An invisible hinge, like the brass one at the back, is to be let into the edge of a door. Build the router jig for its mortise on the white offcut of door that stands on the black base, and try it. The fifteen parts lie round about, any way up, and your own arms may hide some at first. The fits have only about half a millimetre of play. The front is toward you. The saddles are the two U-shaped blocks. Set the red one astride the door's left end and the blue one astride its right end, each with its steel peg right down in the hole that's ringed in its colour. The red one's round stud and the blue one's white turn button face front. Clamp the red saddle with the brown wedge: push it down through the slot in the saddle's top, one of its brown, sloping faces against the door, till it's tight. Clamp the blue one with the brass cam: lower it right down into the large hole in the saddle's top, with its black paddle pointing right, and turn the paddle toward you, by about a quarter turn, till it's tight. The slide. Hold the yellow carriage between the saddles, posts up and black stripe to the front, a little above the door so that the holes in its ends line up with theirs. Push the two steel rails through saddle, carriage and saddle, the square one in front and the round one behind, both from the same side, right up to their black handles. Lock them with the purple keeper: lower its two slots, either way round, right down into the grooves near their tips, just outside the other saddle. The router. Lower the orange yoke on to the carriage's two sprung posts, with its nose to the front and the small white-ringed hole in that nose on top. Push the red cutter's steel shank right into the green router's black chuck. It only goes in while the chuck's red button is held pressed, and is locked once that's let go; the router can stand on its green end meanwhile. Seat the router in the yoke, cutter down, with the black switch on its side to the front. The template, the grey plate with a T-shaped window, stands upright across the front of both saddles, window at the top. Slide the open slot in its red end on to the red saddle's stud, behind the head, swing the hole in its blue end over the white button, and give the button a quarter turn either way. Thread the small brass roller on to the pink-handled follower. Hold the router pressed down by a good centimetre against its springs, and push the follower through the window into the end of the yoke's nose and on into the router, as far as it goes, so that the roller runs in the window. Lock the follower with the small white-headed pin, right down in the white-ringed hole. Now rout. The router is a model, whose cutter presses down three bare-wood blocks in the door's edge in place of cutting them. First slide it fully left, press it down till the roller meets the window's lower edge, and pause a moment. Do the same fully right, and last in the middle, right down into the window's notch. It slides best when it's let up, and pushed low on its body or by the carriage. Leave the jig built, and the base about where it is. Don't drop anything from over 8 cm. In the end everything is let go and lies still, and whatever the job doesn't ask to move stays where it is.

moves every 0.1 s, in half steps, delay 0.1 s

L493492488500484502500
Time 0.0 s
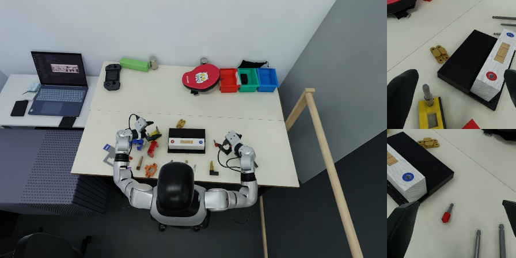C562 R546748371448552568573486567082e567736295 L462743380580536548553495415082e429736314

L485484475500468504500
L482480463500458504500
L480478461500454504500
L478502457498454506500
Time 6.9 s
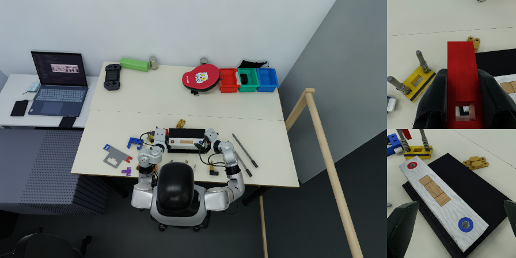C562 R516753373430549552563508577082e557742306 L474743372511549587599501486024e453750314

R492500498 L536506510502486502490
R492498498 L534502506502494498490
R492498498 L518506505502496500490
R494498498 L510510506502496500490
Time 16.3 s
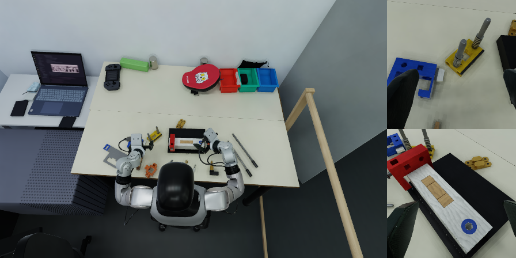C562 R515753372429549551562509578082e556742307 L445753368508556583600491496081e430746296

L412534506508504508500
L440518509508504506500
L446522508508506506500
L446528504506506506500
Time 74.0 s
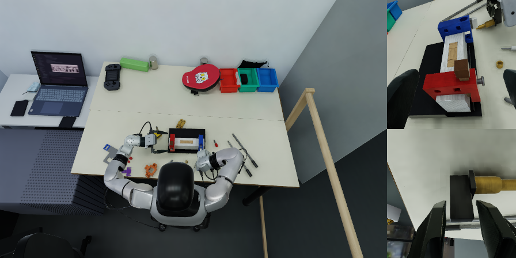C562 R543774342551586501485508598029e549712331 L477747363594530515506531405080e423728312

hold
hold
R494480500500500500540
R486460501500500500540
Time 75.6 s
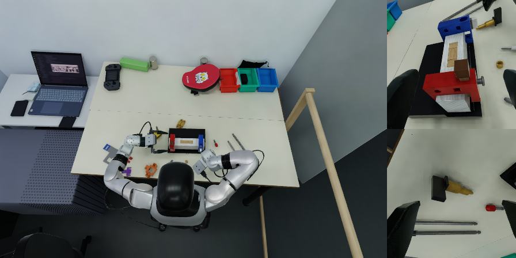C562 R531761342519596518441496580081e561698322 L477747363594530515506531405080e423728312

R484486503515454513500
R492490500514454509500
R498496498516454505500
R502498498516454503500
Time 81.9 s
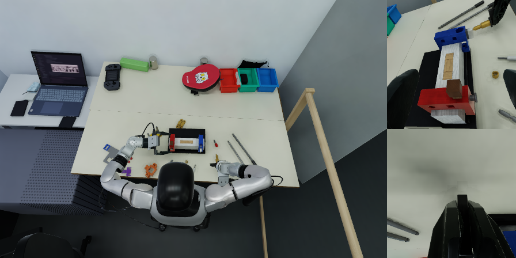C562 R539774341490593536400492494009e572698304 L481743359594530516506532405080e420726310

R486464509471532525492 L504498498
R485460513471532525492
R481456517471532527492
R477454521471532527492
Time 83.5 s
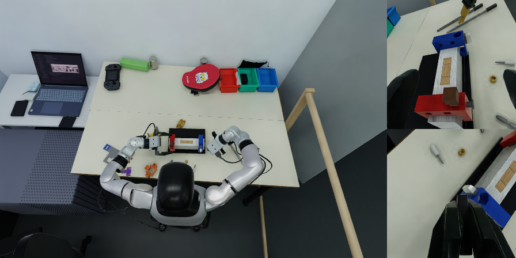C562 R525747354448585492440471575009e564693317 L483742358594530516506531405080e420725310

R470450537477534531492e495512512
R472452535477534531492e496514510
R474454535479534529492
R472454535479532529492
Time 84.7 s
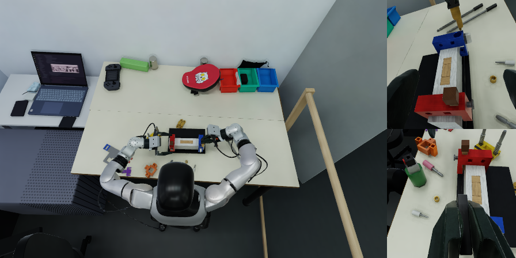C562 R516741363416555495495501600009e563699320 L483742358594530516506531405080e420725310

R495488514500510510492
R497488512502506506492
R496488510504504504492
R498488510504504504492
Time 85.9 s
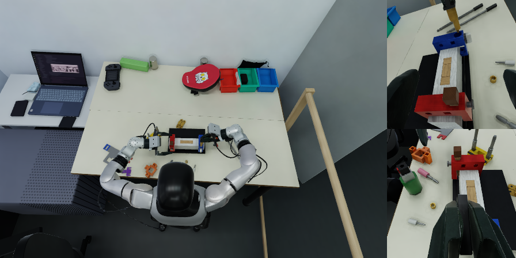C562 R516740364414550499500502600009e563700320 L483742358594530516506531405080e420725310

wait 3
R498502500502500500492
R498504500504500498492
R498510498
R498518496
R500524496
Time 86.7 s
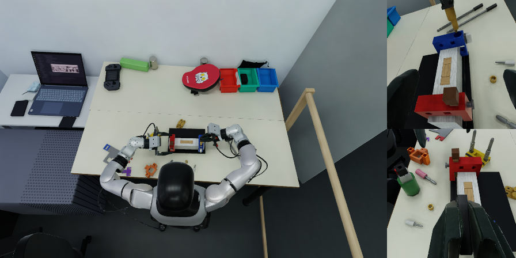C562 R515740365413550501500499600009e563700320 L483742358594530516506531405080e420725310

R502528496
R502526498
R502526498
R500526498
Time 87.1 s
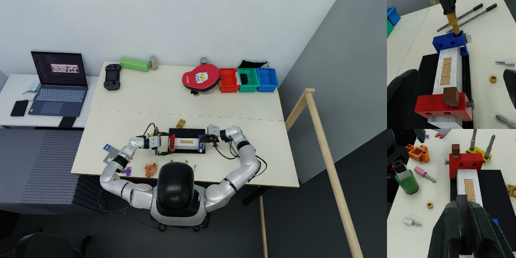C562 R515742365413550501500499600009e563702320 L483742358594530516506531405080e420725310

R500528496
R500526496
R502526496
R502522496
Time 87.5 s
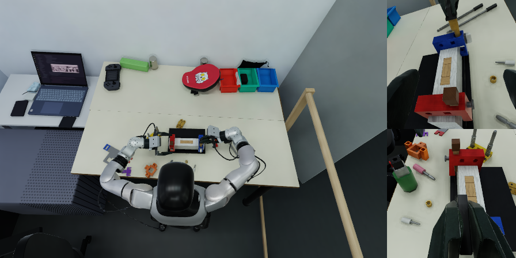C562 R515745365413550501500499600009e562703321 L483742358594530516506531405080e420725310

R502520496
R502514496
R500514496
R500512496
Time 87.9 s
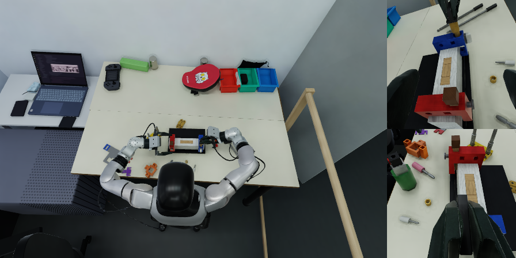C562 R515746365413550501500499600009e562704321 L483742358594530516506531405080e420725310

R502512496
R502512496
R500512494
R500508496
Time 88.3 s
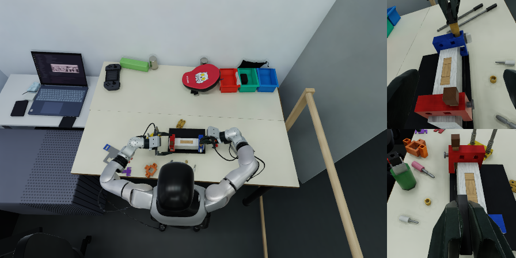C562 R515747365413550501500499600009e562705321 L483742358594530516506531405080e420725310

R500504496
hold
hold
hold
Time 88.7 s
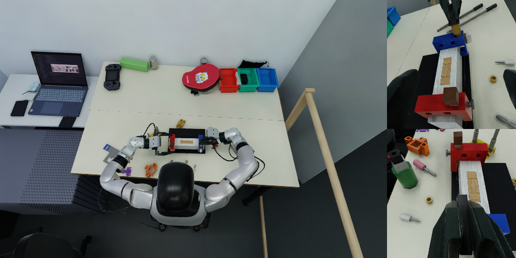C562 R515748365414551500499500600009e562705321 L483742358594530516506531405080e420725310

hold
R502504500
R502506502
R502506502
hold
R500502500
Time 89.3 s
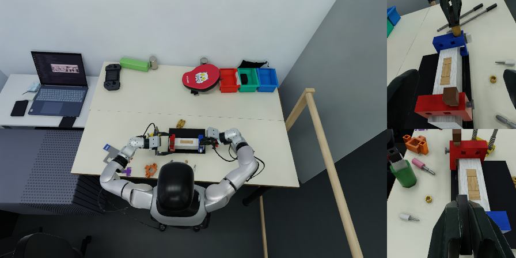C562 R515749365414551500500500600009e562705322 L483742358594530516506531405080e420725310

R500502500
R500504500
R500506502
R500512502
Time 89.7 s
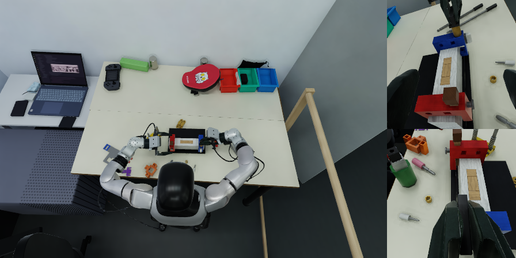C562 R515749365414551500500500600009e562706322 L483742358594530516506531405080e420725310

R500514502
R500512500
R500512500
R500516500
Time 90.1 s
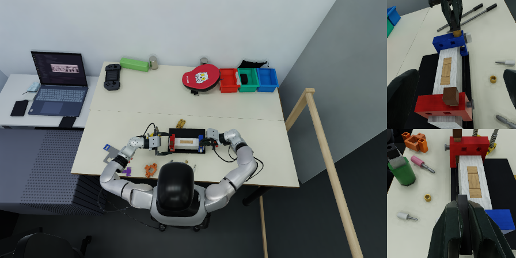C562 R515751365414551500500500600009e561707322 L483742358594530516506531405080e420725310

R500514502
R500514502
R500514502
R500512502
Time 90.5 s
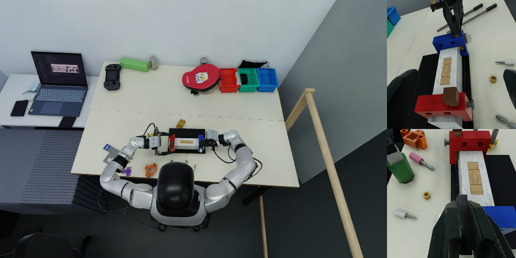C562 R515754365414551500500500600009e561709323 L483742358594530516506531405080e420725310

R502510500
R502510498500500498492
R502508498
R502508498
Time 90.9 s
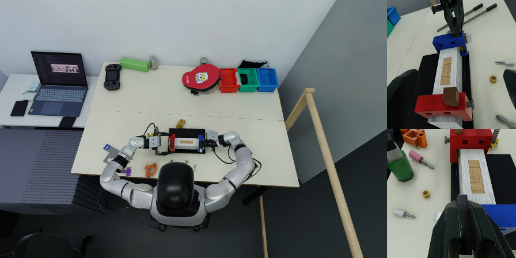C562 R515755365414550500499499600009e561710323 L483742358594530516506531405080e420725310

R502508498
R502508498
R502508498
R502508498
R500500500500500500492
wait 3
R500500500500508500492
R500500502500518500492
R500500502498522500492
R498500502498524498492
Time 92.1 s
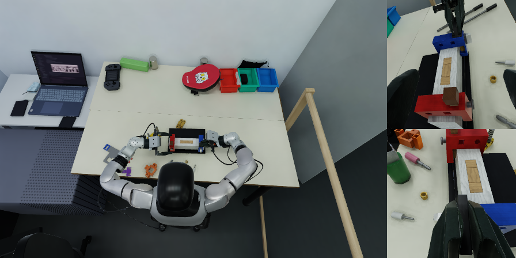C562 R515755365414550506506499600009e562709321 L483742358594530516506531405080e420725310

R500498502498524498492
R500498502500524500492
R500498502500522500492
R500498502500522500492
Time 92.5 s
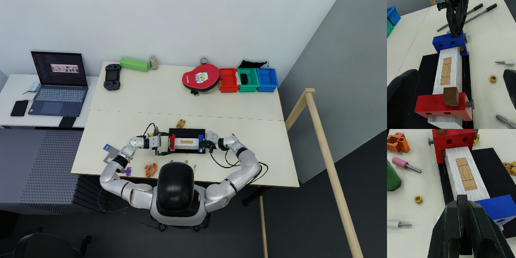C562 R515755365415551517519500598009e565706319 L483742358594530516506531405080e420725310

R500498502500522500492
R502498504500522500492
R502498504500524500492
R502498504500524500492
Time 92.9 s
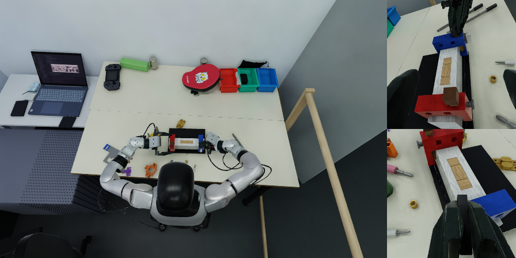C562 R516755366419551529534499594009e567704316 L483742358594530516506531405080e420725310

R502498504500532500492
R504498506500542500492
R504500504500548500492
R506500504498548500492
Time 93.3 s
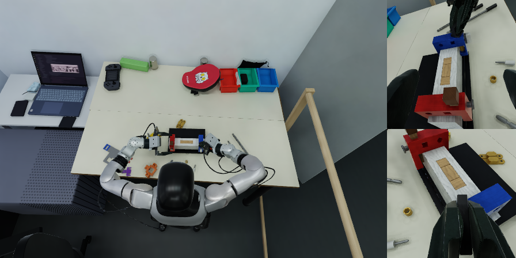C562 R516755366427551545551499586009e568702313 L483742358594530516506531405080e420725310

R506502504498548500492
R506502502498548500492e508510490
R508504502498550500492e506514494
R508504500496548500492
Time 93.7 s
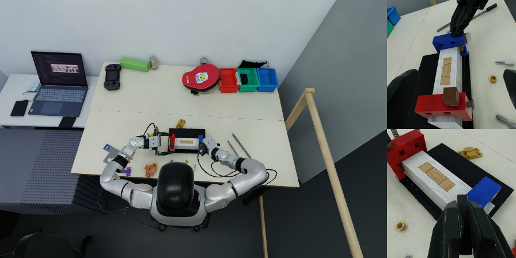C562 R517755367442551564574499568009e569702311 L483742358594530516506531405080e420725310

R508504500496548498492
R508506500496548498492
R508506500498542498492
R510506498498534500492
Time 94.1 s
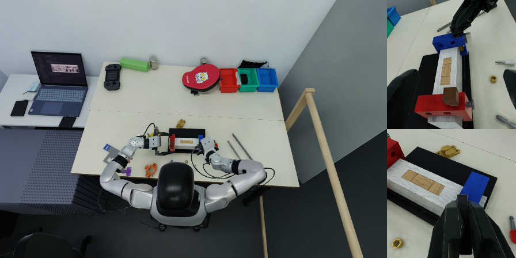C562 R518755367462551577589498545009e569705313 L483742358594530516506531405080e420725310

R510506498498528500492
R510504498498526500492
R508504498498518498492
R508504498498510498492
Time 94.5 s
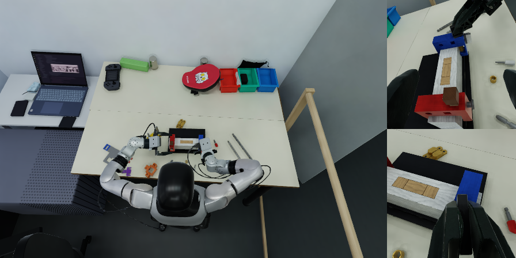C562 R518755367474551582595498531009e567707316 L483742358594530516506531405080e420725310

R508504500
R508504500
R506504498
R506504498
R506504500
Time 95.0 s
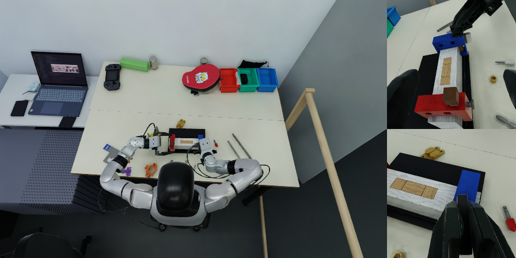C562 R519755367476551582596498529009e567708316 L483742358594530516506531405080e420725310

R504504500
R504504498
R504504498
R504504498
R504502498498514500492
R504502498498528500492
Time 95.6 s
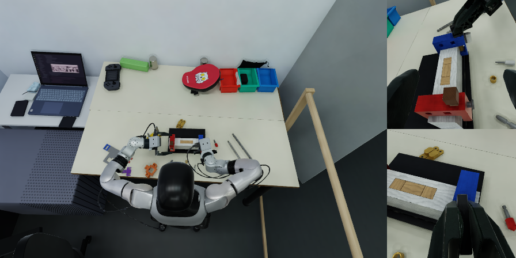C562 R519755367476551583596499528009e567708316 L483742358594530516506531405080e420725310

R506502500498538500492
R508504498498538500492
R508506496498534498492
R508508496496532498492
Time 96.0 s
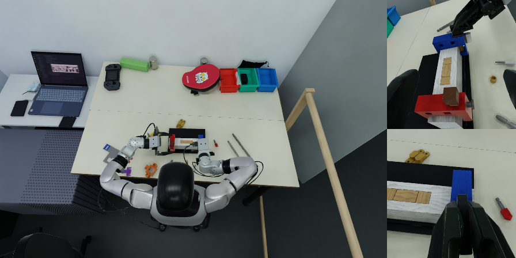C562 R519755367494551586600499508009e562712321 L483742358594530516506531405080e420725310

R508508496496520498492
R508508496496510498492
R508508496
R506508496
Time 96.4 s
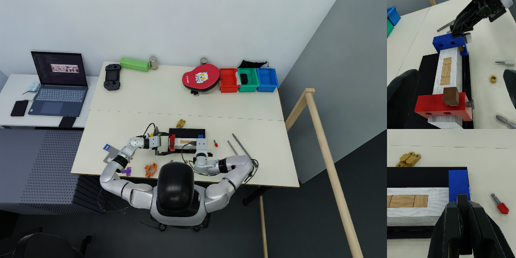C562 R519755366502552586600498498009e559715323 L483742358594530516506531405080e420725310

R506508496
R506508496
R506508496
R506508496
R506508496496512500492
R504508494496522500492
R506506494496528500492
R508506494498528498492
R508506496498520498492
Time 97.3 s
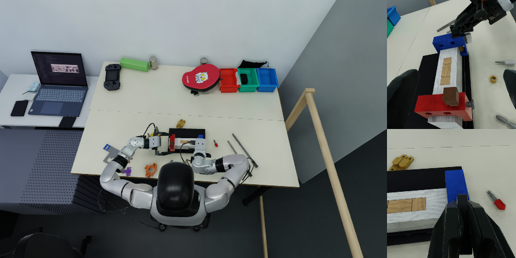C562 R519755366512552585599498488009e556716326 L483742358594530516506531405080e420725310

R508506496498512498492
R510506496498508500492e506508496
R508506496498506502492e529534479
R508506496e539542474
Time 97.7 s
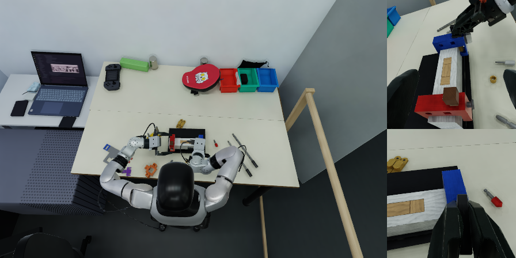C562 R520755366516552584598497483009e548709331 L483742358594530516506531405080e420725310

R508506496e539544474
R508506496e541544474
R508506496e541544474
R504504498498502500514
R502502498500500500509
